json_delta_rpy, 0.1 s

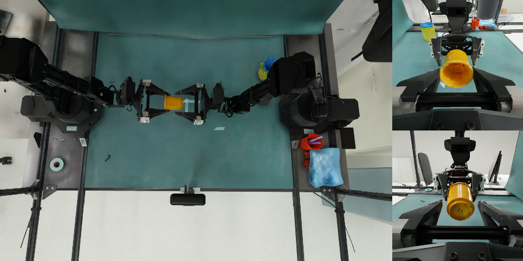R -2 45 119, 0 99 16, 100 0 0, 66. L -1 86 126, 0 -98 -20, -100 0 1, 55. Camera -257 -21 941, 18 0 -98, 0 -100 0

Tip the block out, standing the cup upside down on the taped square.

{"right": {"position": {"x": 0.0, "y": 0.4, "z": -0.1}}, "left": {"grip": 0.66}}
